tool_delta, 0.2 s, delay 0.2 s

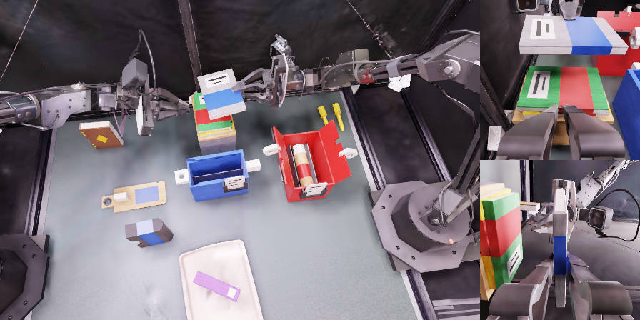R -10 553 446, -99 2 -11, -1 -100 -7, 11. L -133 598 430, 89 41 18, 20 0 -98, 3. Camera 732, 0 90 44, 100 0 0

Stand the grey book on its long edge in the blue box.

R517524508519523473489 L484500495501501500499
